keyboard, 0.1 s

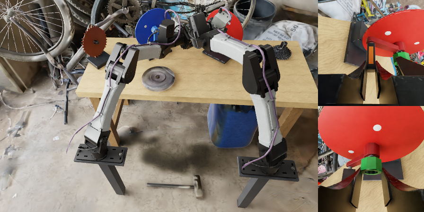R 221 650 916, 61 25 75, 70 29 -66, 38. L 154 695 957, 83 13 54, 36 -86 -35, 15. Camera 1332, -5 78 62, 100 6 0

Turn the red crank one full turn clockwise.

R> d2 w2 x38 L> x15
